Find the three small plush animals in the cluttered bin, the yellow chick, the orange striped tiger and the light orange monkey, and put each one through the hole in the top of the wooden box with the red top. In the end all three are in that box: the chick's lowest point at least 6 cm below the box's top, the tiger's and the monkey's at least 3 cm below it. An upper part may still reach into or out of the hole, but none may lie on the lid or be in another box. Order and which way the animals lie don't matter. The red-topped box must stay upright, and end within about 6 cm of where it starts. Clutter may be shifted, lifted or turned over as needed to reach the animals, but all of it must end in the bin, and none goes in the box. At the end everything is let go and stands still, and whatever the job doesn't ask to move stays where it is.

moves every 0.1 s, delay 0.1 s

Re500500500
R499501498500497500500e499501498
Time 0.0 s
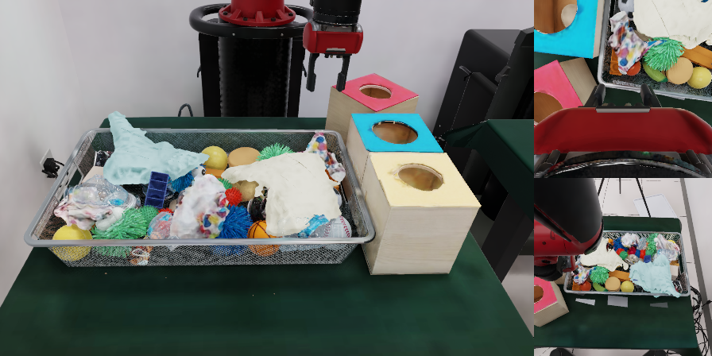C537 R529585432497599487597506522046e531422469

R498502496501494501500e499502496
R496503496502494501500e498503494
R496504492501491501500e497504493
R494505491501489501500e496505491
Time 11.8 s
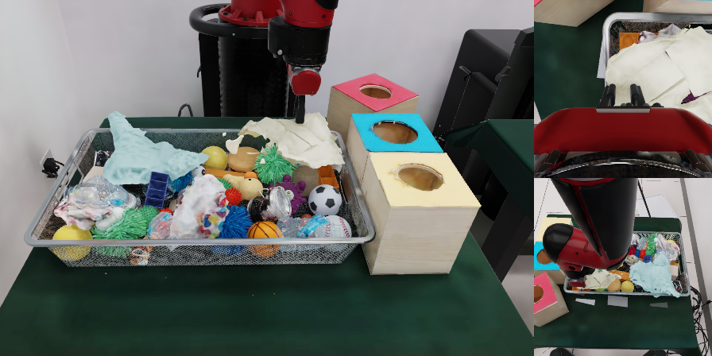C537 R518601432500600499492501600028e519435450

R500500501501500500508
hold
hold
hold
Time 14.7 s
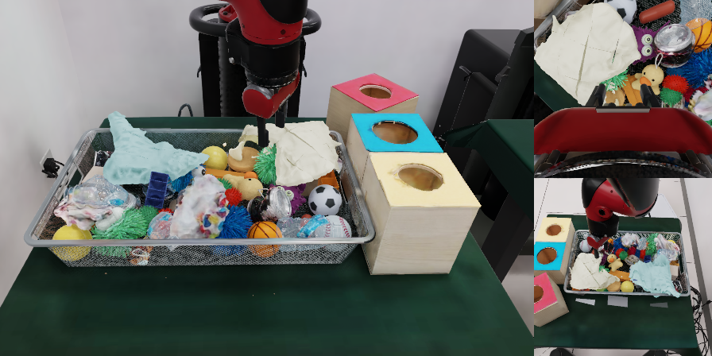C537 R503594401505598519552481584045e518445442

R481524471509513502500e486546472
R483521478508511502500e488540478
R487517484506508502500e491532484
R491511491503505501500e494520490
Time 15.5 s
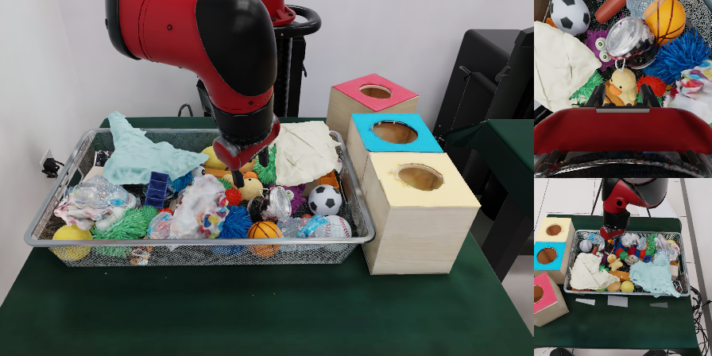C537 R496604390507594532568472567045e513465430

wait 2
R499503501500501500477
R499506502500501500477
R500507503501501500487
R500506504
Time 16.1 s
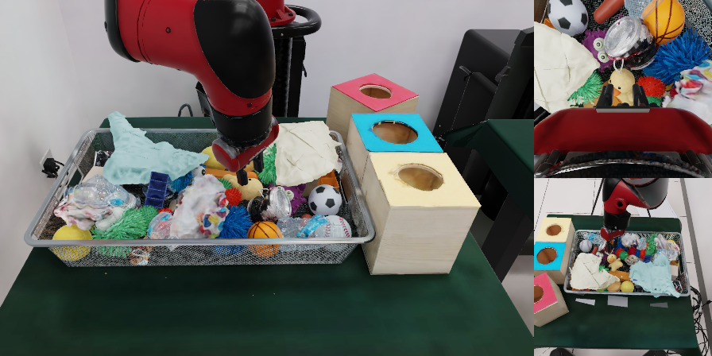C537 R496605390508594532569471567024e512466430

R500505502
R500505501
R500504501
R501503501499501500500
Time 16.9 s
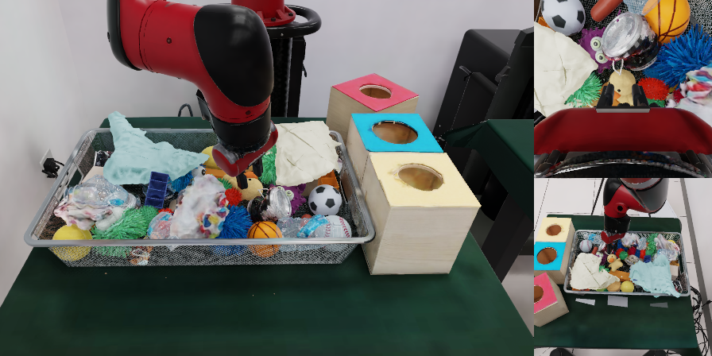C537 R496608391508594532569472566023e512467429

R501503502
R501503502500501500500
R502504502
R502504502
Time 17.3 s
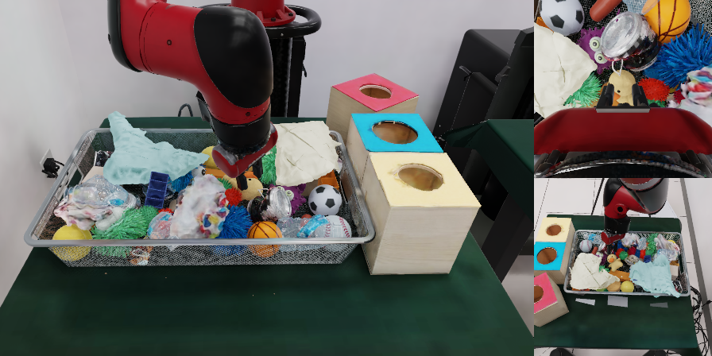C537 R496609391508594532570472566023e512468429

R502503502
R501503502
R501503502501501500500
R501504503
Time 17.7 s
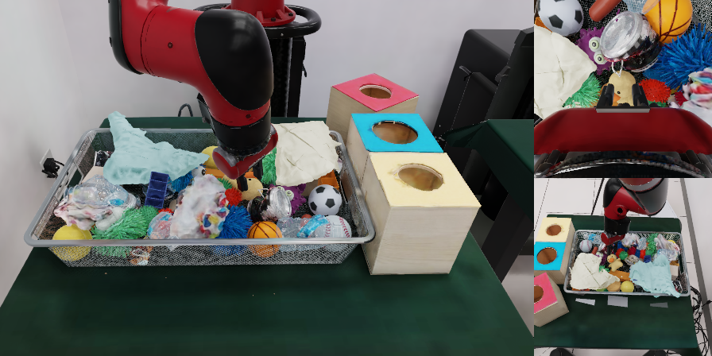C537 R496610392508594532570472566023e511468429

R501503501
hold
hold
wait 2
R500500500499500500523
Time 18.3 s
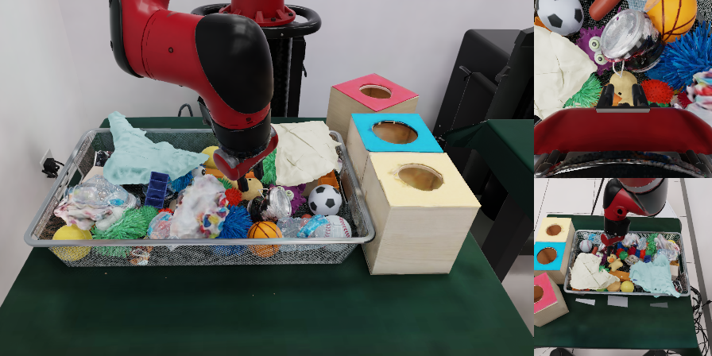C537 R496611392508594533570471565023e511469429

R501500500499500500523
R501500500500500500513
hold
hold
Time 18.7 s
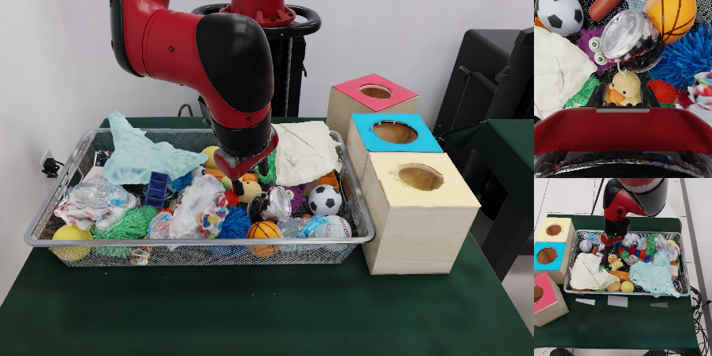C537 R496611392508594533570471565045e511469429

hold
hold
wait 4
R500504501
R500507502
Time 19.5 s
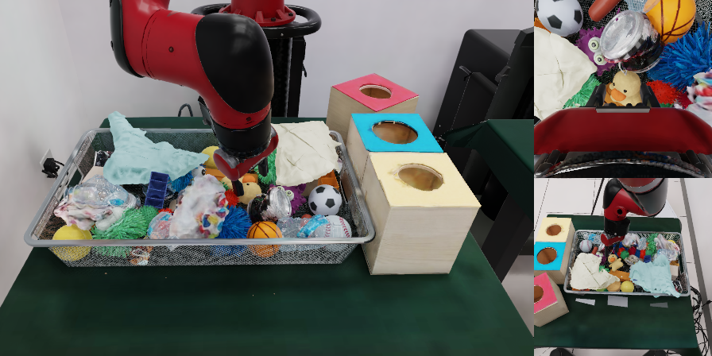C537 R496611392508594533570471565045e511469429

R500509502
R499509502
R499507502
R498506502
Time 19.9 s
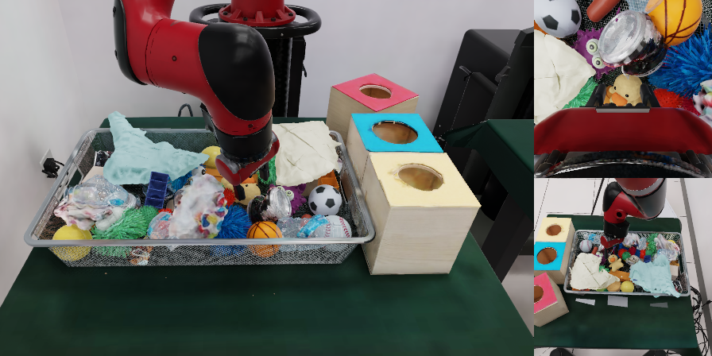C537 R497614393508594533570471565045e511471428

R498505501
R497505502
R497505501
R497505502
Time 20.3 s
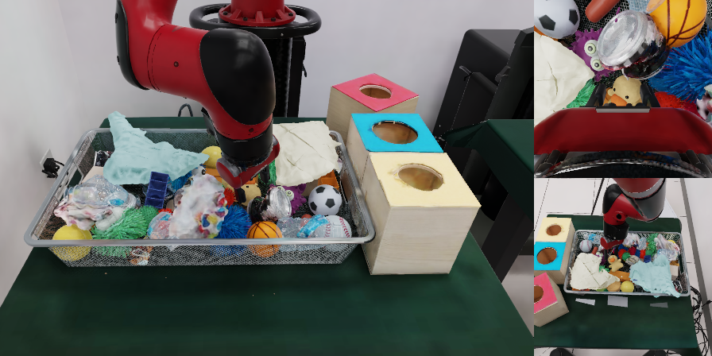C537 R497616393508594533570471565045e511472428

R497505501
R497505501
R496505501
R496504501
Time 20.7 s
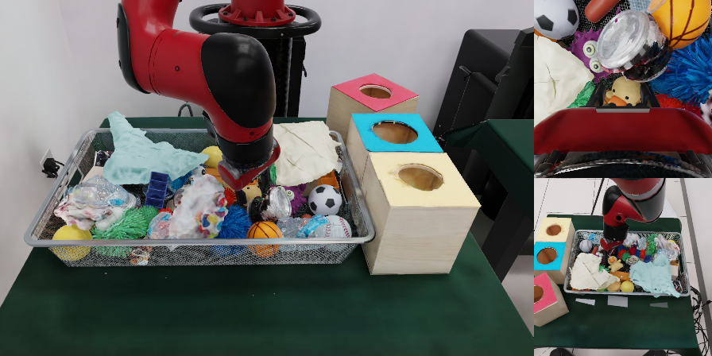C537 R497617394509594533570471565045e511473428

R496504501
R495504501
R496504501
R496504501
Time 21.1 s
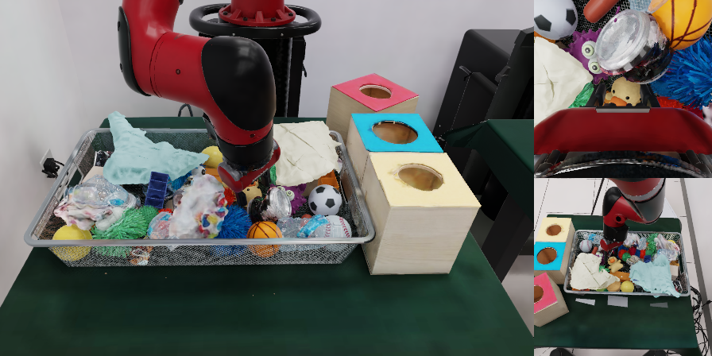C537 R497618394509594533570471565045e511473427

R496504501
R495504501
R496504501
R496503501
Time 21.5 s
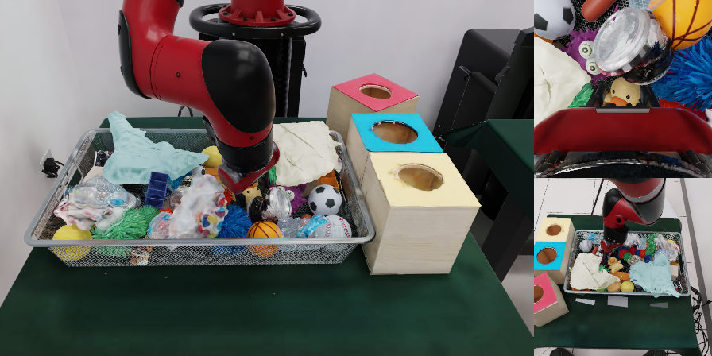C537 R497619394509594533570471565045e511474427

R497503500
R497502500
R497502500
R497501500
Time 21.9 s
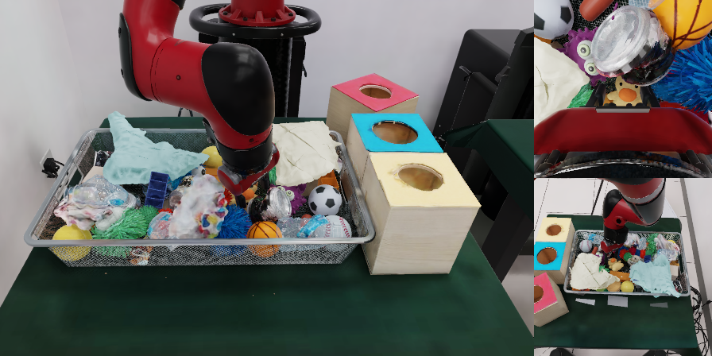C537 R497620395508594533570471565045e510475427

R497500500
R497500500
R497500500
R497500500
R497500500
R497500500
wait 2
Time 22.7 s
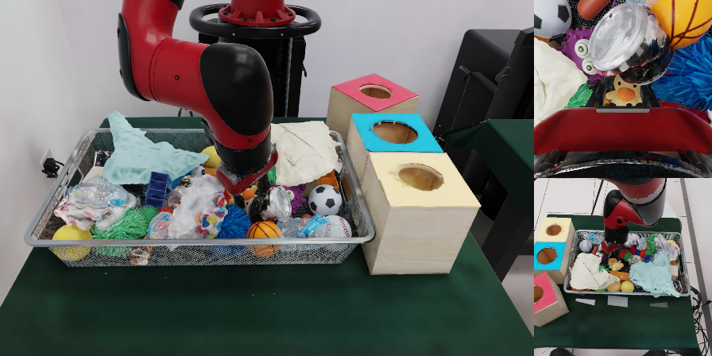C537 R496620395508594533570471565045e510475427

hold
hold
R502499500497504505500
R503498501494507509500
R506497502495504508500
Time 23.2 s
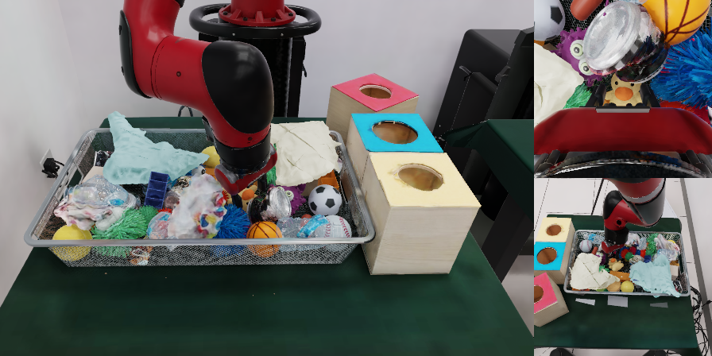C537 R495620394505596529575477562045e512474427

R508497503497503507500
R508497502496505507500
R508497502496505507500
R508497503498503505500
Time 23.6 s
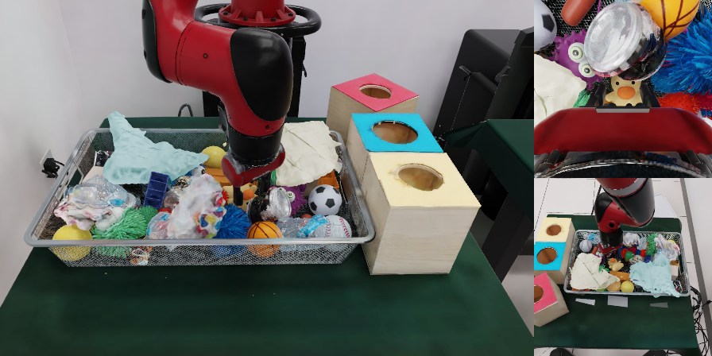C537 R496620395496597522581490558045e520470430

R506499501
R503501500
R501501499
R501501498
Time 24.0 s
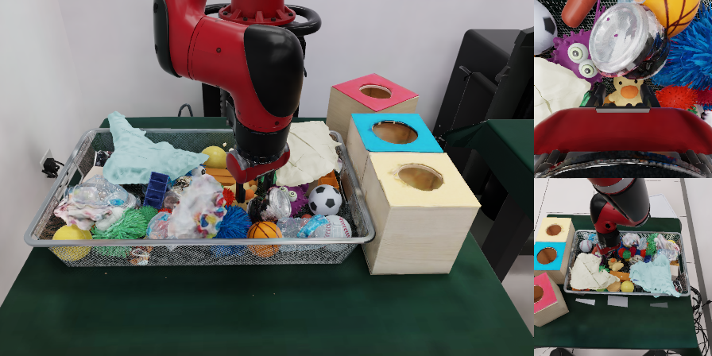C537 R497619395493598521582494557045e524470431

R500501498
R499501498
R499501499
R499501498
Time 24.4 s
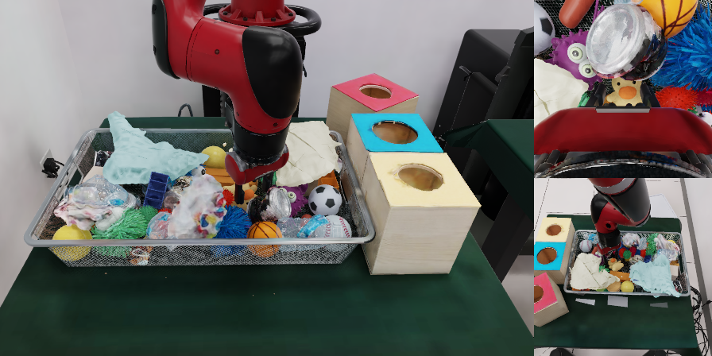C537 R496620395493598521582493557045e524470431

R499502498
R499502498
R499501498
R499501498
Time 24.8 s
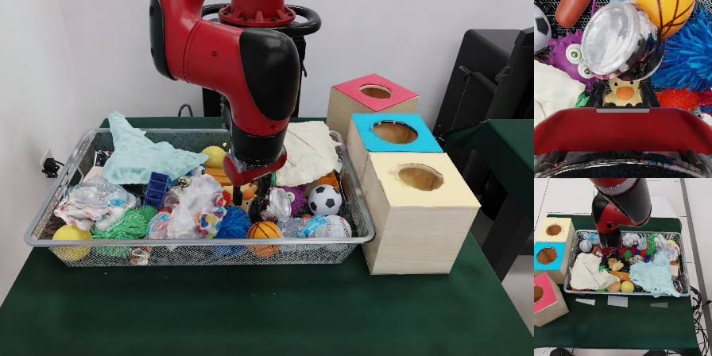C537 R496620394493598521582493557045e523471430

R499501498
hold
hold
hold
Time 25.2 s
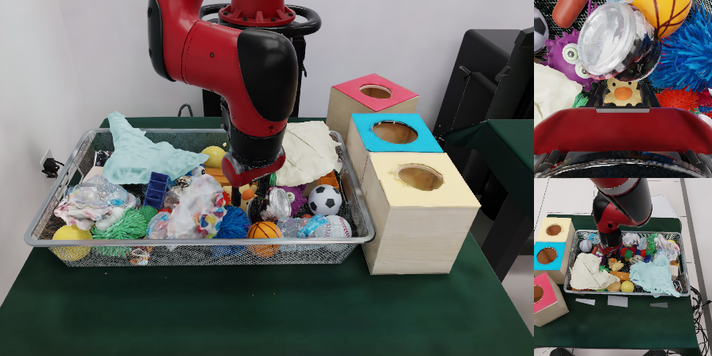C537 R495620394493597521582493557045e523472430

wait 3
R501502500
R501505501
R500506501
R500506501
R501506501
R501505501
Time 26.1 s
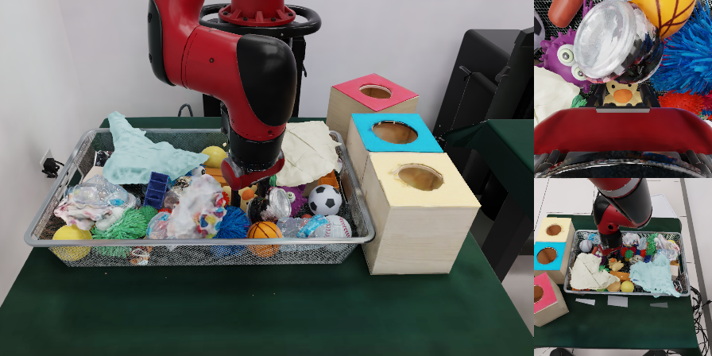C537 R495622394493597521582493557045e523473430

R501504500
R501504500
R501504500
R501504501
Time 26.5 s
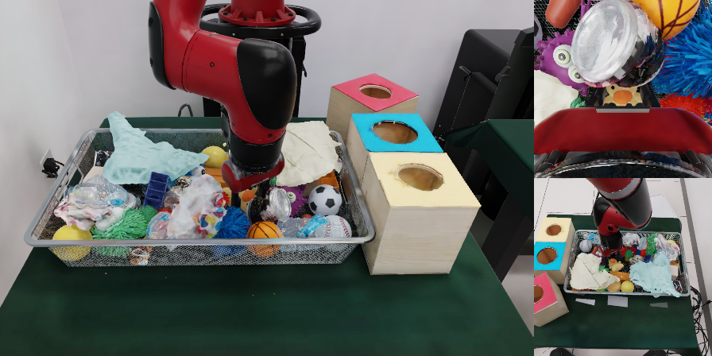C537 R495624394493597521582493557045e522474429

R500504501
R500505501
R500505502
R500506502
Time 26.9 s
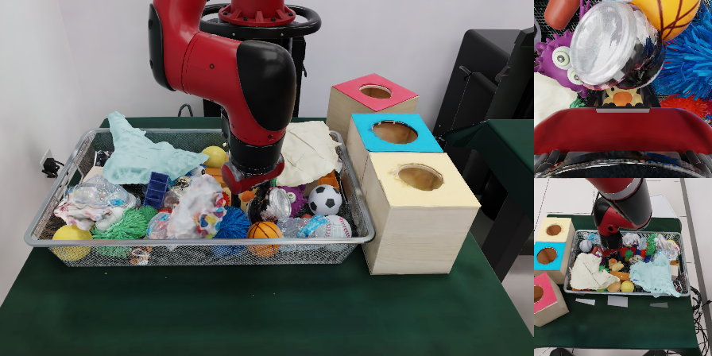C537 R495624394494598521582493557046e522474429

R500506503
R500506503
R500506503
R500506504
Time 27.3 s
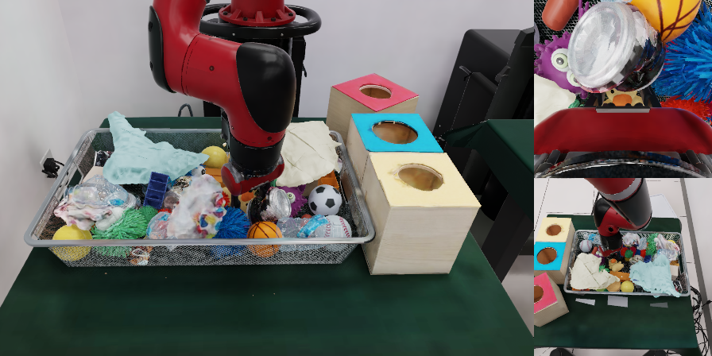C537 R495625394494598521582493556046e522475429

R500507504
R500507504
R500506504
R500505504
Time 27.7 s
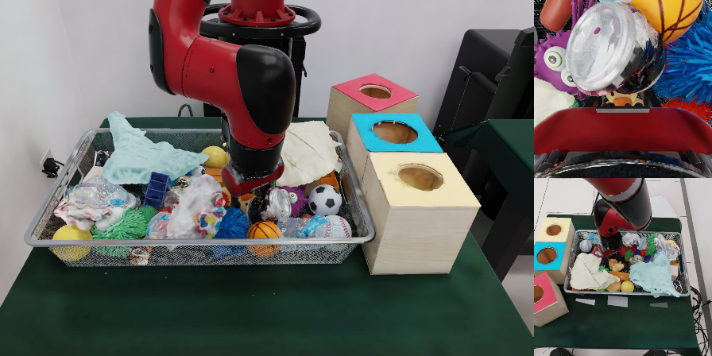C537 R495626394494598521582493556047e522475429

R500504504
R500503504
R500503504
R500503504
R500502503
R500502503
R500502503
R500501503
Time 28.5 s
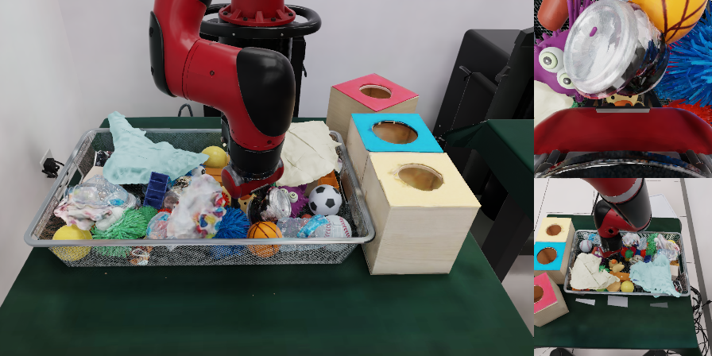C537 R495627394493598521582493557047e522476428

R500501503
R500501502
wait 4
R501500501500500500495
R501500501500500500495
R501500501500500500494
R501500501500500500507
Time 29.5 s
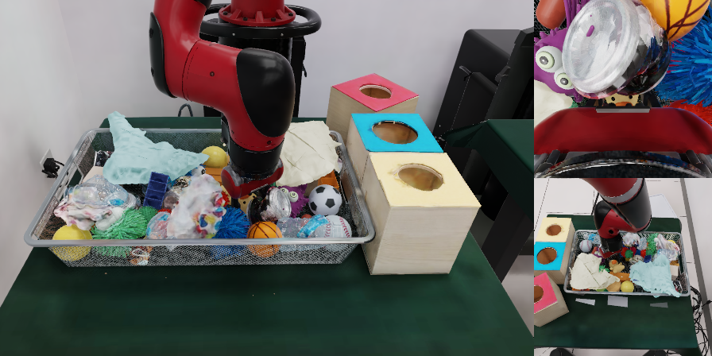C537 R495627395493598521582493557045e522476428

hold
hold
hold
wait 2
R499476503
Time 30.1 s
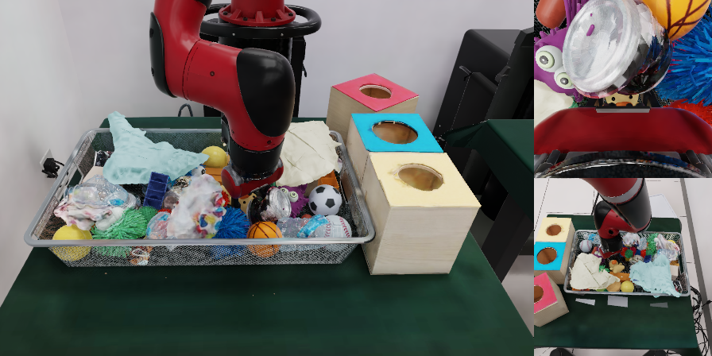C537 R495627395493598521582494557045e522475429

R497453505
R499441504498501500500
R503443504496502501500
R516453513492507502500
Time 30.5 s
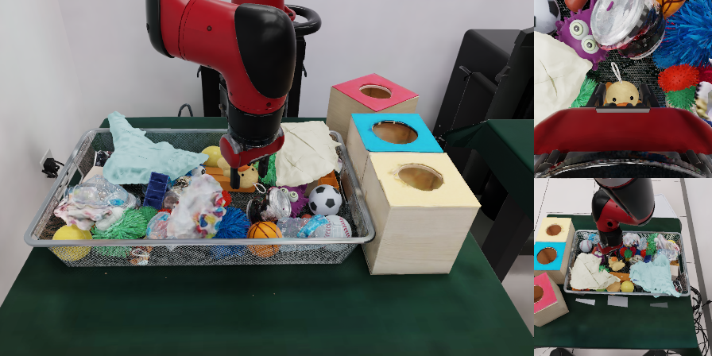C537 R495611398494598521583494556044e524462434

R526460519488512504507
R533465528488512504500
R535466529487512504500
R536467529487512504500
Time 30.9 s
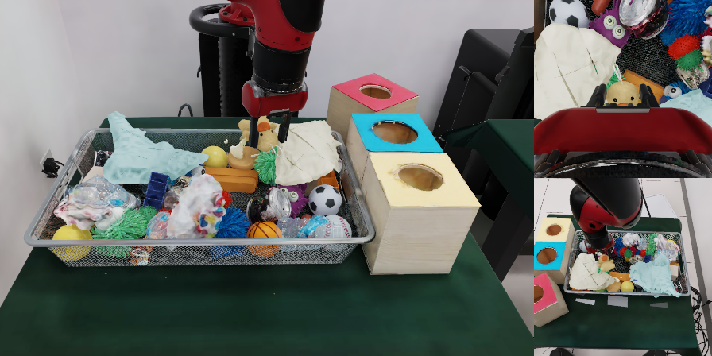C537 R504597406491599506591506541043e533444449

R536467530487512504500
R536467529487512504500
R536467529487511505500
R536467528487511505500
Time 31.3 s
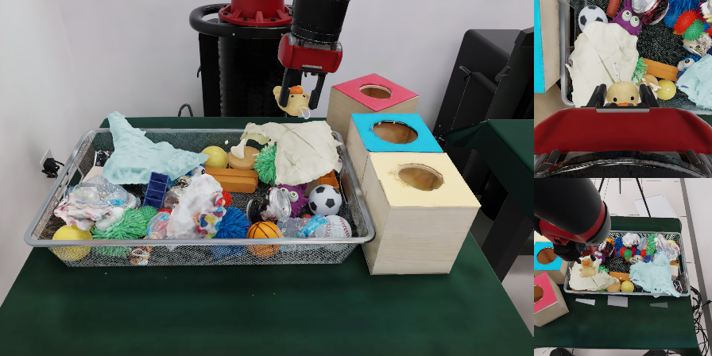C537 R516585418484598489597518519043e549431469

R537468529487511505500
R537468529487511505500
R538468529487510505500
R538467529487509506500
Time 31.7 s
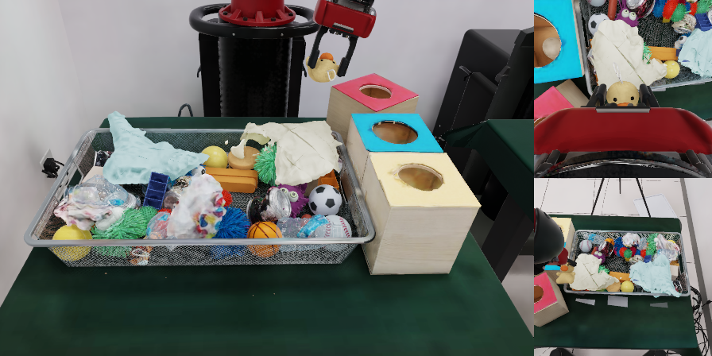C537 R529572429475594476597525494043e571428498

R538468530487509506500
R540468528486509506500
R540468528486509506500
R527479516492502505507
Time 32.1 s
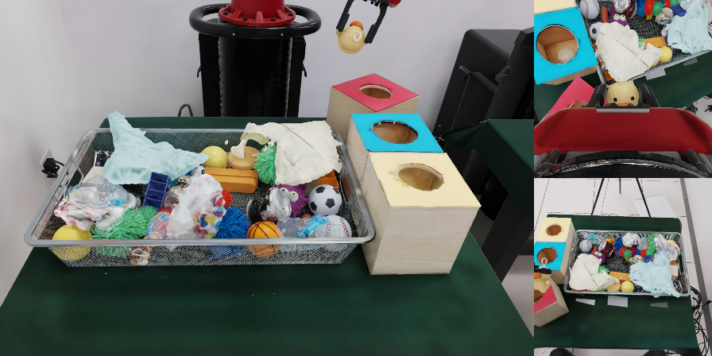C537 R541561441463586466591527469042e593434532

R514491504497496503500
R504497497
R502497497
R502498497
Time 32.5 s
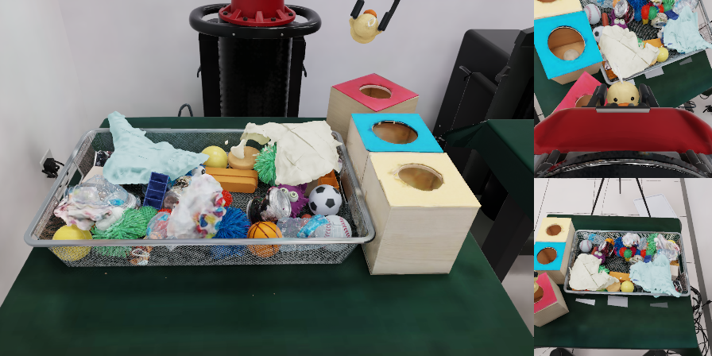C537 R546557444460584462590529468041e600440547

R502498497
R502498497
R502498497
R502498497
R501498497500500500507
R501498498
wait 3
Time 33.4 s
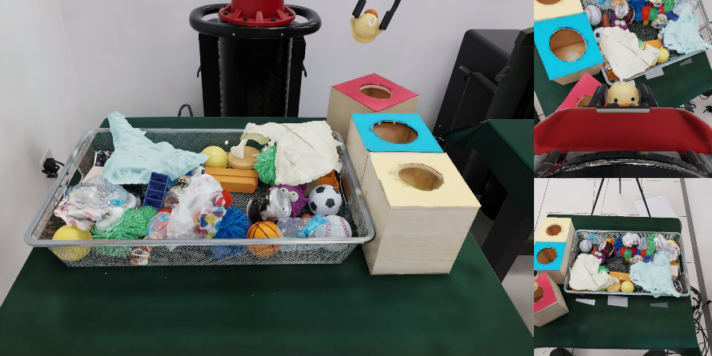C537 R546557444460584462590529469040e600441547

R502502499498501500500e503504502
R505509498495501501500e509513506
R509518498490502502500e517525513
R512527502486502503500e523537520
R513531504483501504500e526547528
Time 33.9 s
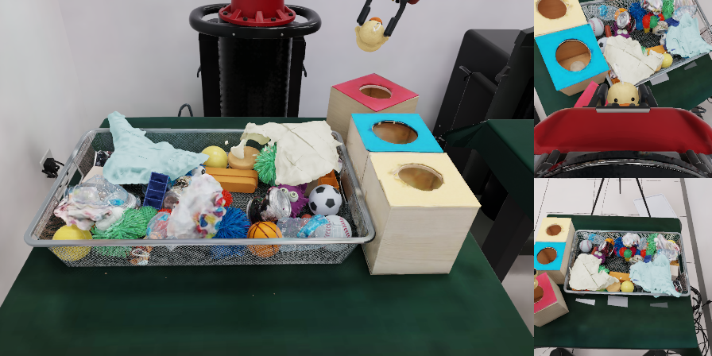C537 R549560441458578453589524462040e604447551

R512532506481500504500e526555534
R509529507480499503500e523559539
R506526510479498502500e518560541
R504518508480495503500e512557541
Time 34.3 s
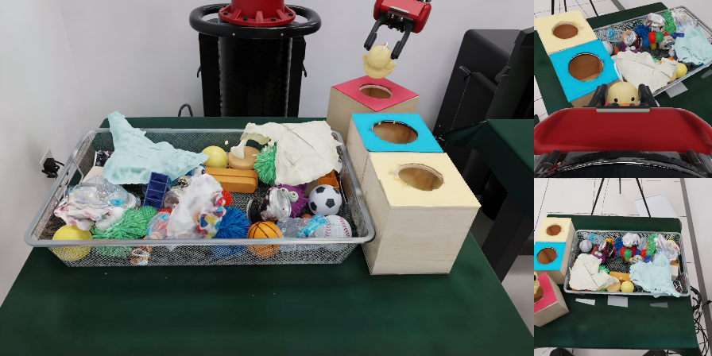C537 R554570440457559432588511454040e613468563

R502514510483495502500e507551538
R501509508487496501507e503540530
R500506506492497502500e501525519
R498504504497498501500e500511509
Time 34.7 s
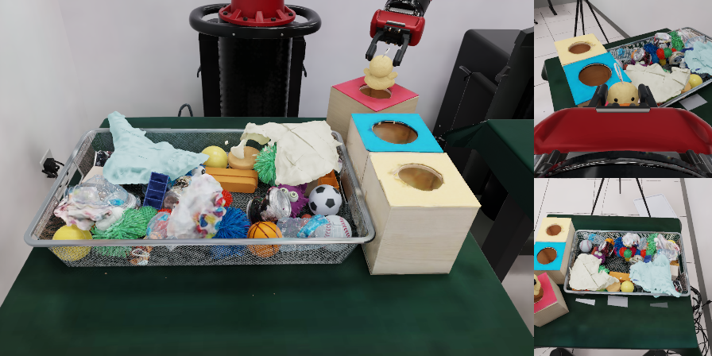C537 R556574442460541418590501457039e616485575

R498503503
R498499500
hold
hold
